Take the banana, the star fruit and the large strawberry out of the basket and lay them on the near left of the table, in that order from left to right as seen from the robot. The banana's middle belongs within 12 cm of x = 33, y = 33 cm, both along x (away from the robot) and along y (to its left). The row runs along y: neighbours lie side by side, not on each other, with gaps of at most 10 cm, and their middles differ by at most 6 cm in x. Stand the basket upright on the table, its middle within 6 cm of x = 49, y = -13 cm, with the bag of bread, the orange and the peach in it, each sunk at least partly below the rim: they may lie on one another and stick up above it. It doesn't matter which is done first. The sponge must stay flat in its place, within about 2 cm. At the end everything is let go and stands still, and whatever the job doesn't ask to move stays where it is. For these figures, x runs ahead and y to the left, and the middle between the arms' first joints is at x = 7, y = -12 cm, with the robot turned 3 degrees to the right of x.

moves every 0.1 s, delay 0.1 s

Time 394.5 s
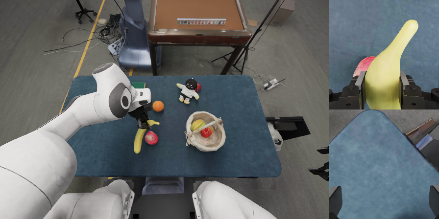C566 R638635254500600500432500427085e548558176 L473660297530592475517469406029e441549206

L405533509490480512490
L406535511490480512490
L406538514489480511490
L406541516489479511490
L405542518489479511490
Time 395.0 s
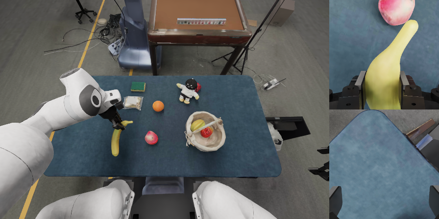C566 R638635254500600500432500427085e548558176 L442668298526593474542465416029e439548211

L405542520489480511490
L404542522489480511490
L403542522490480511490
L403543522490480511490
L410548520491482510490
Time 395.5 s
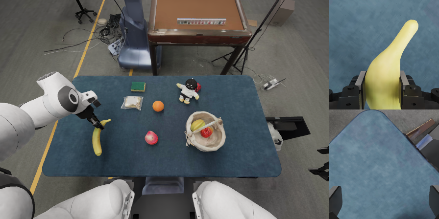C566 R638635254500600500432500427085e548558176 L408679301522593471567464435029e430549228

L418553519491484510490
L441559516493489508490
L461564513494494505490
L478563511496498503490
L487559508496500503490
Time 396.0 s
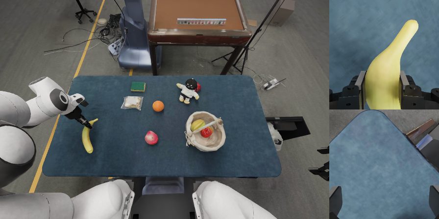C566 R638635254500600500432500427085e548558176 L386694304520593469580466450029e418555245

L489548507497500503490
L490539506498500503490
L491527507
L491519507
L492514507499501502537
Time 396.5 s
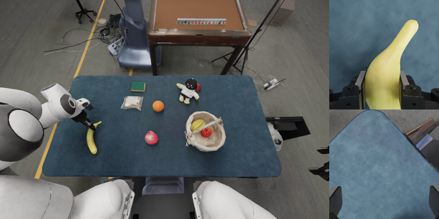C566 R638635254500600500432500427085e548558176 L385706304520592468581465452029e414561254

L492512507499501502537
L494512505499501502537
L496511503499501501528
L498508502499500500515
L499503500
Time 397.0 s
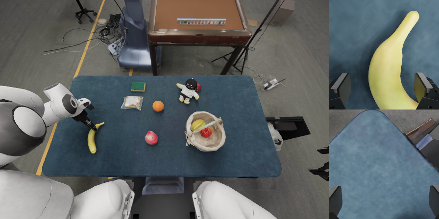C566 R638635254500600500432500427085e548558176 L383709306518593467581467451064e413563256

hold
L500498499
L500497499
L500497499
L500497499
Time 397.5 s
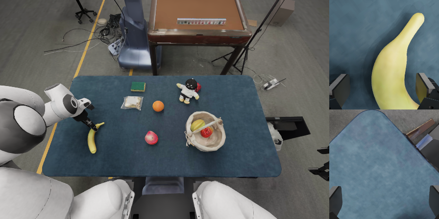C566 R638635254500600500432500427085e548558176 L383710306518592466581467452065e412564257

L500498499
L500498499
L500498499
L500498499
L500498499
L500498499
L500498499
L500498499
L500498498
L500498498
L500499498
L501499498
hold
L502499499
L502499499
L502499499
L502499499
hold
L500492502
L499485504
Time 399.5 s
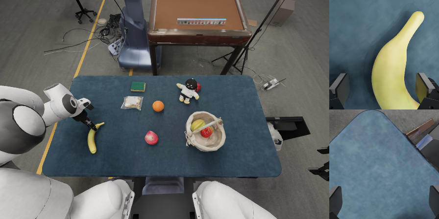C566 R638635254500600500432500427085e548558176 L383709306518592466581466452065e412563256

L497468510501501500500
L495453516501502500500
L508450516503507499512
L523452514505511498512
L550462506508519496511
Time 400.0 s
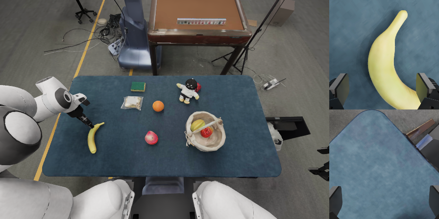C566 R638635254500600500432500427085e548558176 L383697309518593467580466450071e416559251

L571472498510524495500
L588477490512528494500
L595479486514529494500
L595478486515530494500
L593476486515530494500
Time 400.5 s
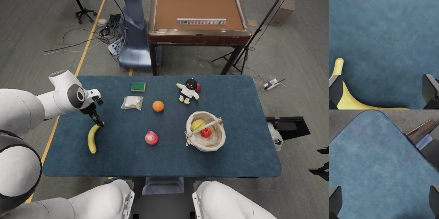C566 R638635254500600500432500427085e548558176 L412685308513595472554469422077e429551235

L591475487515531495500
L591475489515531495500
L591475490515531496500
L591476490515531496500
L590476490514531496500
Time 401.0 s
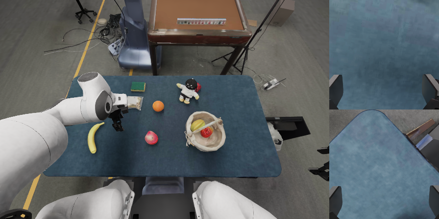C566 R638635254500600500432500427085e548558176 L447676303507598481517480403077e439548216

L590476491513531497500
L590476491512532497500
L591476492512532497500
L593476493511532497500
L595475494510532498500
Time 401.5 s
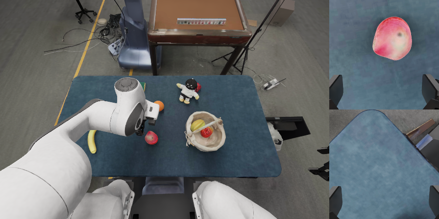C566 R638635254500600500432500427085e548558176 L476669298501600492480492402077e442549204

L596474495508532498500
L597474496508533499500
L597476497507534501500
L598479498505534502500
L601482498503534503500
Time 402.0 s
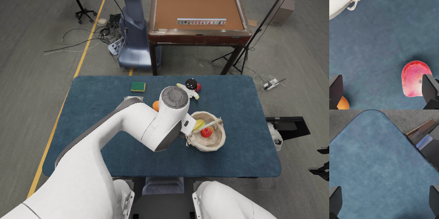C566 R638635254500600500432500427085e548558176 L512656293497600509439505421077e444549203

L603484497501533504500
L601486497499531504500
L598487497498529504500
L586490498497524503500
L576493498496519503500
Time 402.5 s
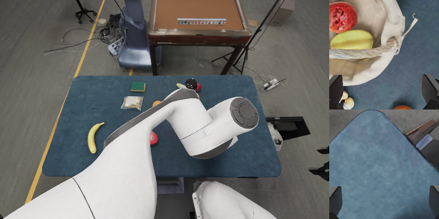C566 R638635254500600500432500427085e548558176 L542648290493598519412503453077e450549216

L560498499495513502500
L548500499495509501500
L534503500495505499500
L524504500496502499500
L517504500496500499500
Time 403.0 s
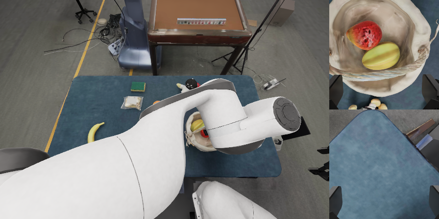C566 R638635254500600500432500427085e548558176 L555646290492598519406500465077e455551229

L514504499497500499500
L514504498497500498500
L514504498497500498500
L513504498497500499500
L510504499497499499500
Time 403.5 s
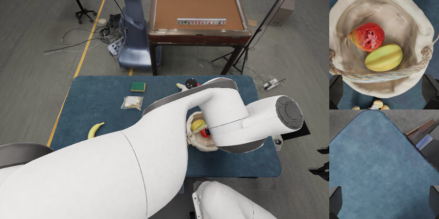C566 R638635254500600500432500427085e548558176 L557646289493598518406500465077e455552231

L506504500
L502502501
hold
L498498500
L497497500
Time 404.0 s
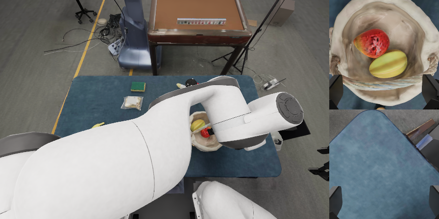C566 R638635254500600500432500427085e548558176 L559648289494599515407499464077e457553234

L497497499
L497498499
L497498499
L497498500
L497498500
L497498500
L497498500
L497498500
L497499500
L497500500
L497502499
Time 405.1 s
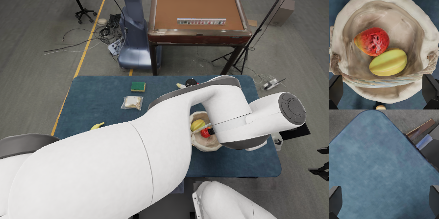C566 R638635254500600500432500427085e548558176 L559646289493598516407500464077e457553234

L498502499
L499502500
hold
hold
hold
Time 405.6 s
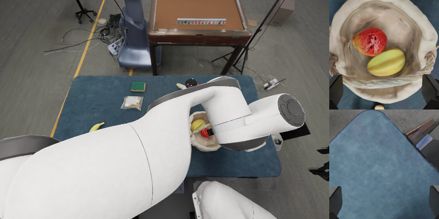C566 R638635254500600500432500427085e548558176 L558647289493598516407499464077e456553233

hold
L502508501502501499500
L502515500504501500500
L503535500509502501500
L505552498512502501500
L507566498513504502500
L509576499512505502500
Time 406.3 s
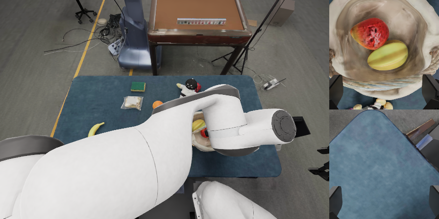C566 R638635254500600500432500427085e548558176 L557656290491595530406502466077e458554235

L509578506510504502500
L508576512508503501500
L507570517505498498500
L505564520504493496500
L505555518502486492500
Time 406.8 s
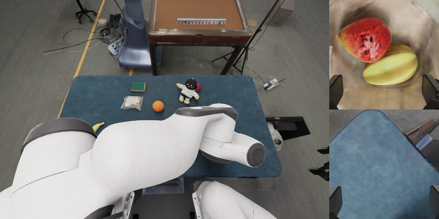C566 R638635254500600500432500427085e548558176 L555680295490589544406506466077e464559244

L505548515501481489500
L508539511500477487500
L509533508499476487500
L511528506498475487500
L511528504498475488500
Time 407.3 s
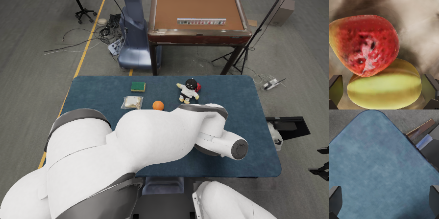C566 R638635254500600500432500427085e548558176 L554691299491590543419518444077e468564250

L511529503497476489500
L511531501495476490500
L513529500495476491500
L514527500494476491500
L517524500495476491500
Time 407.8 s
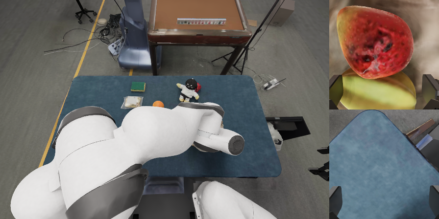C566 R638635254500600500432500427085e548558176 L554696300490592539443527422077e470566252

L518522500495477492500
L519521499495477493500
L519521499495478493500
L518521499495480495500
L516521500496482496500
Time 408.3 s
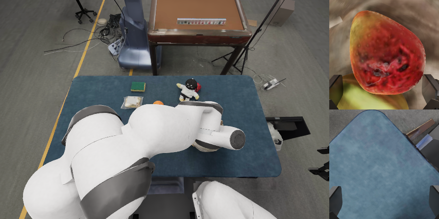C566 R638635254500600500432500427085e548558176 L556699300490594533471529409077e472569254

L513519499496488498500
L511516499497493499500
L509514499497496500500
L509513498497497501500
L509513498497498501500
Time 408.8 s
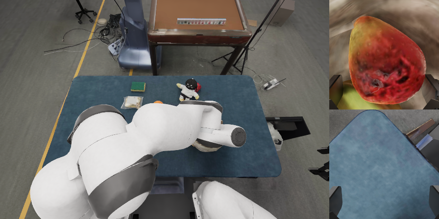C566 R638635254500600500432500427085e548558176 L558701300490595531482529406077e474570256

L508513499497498501500
L508513499
L507512499
L506511499
L505510499
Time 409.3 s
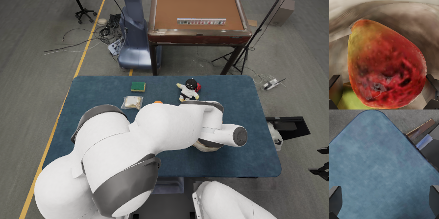C566 R638635254500600500432500427085e548558176 L558702300488595530483528405077e475571256

L505509499499500500460
L505508499499500500460
L504508500499500500460
L500509498498500500460e503505504
L500507499498500500460
